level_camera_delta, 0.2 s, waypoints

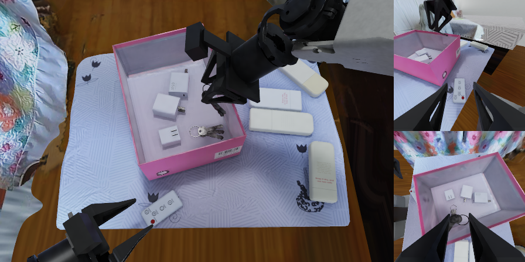R 14 407 256, -61 79 3, 4 -1 100, 37. L -105 460 44, 75 35 55, 59 0 -80, 50. Base. Camera 551, -1 92 40, 100 1 0

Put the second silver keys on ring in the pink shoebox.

R496533485499485493463 L500500500500500500501 B500500500
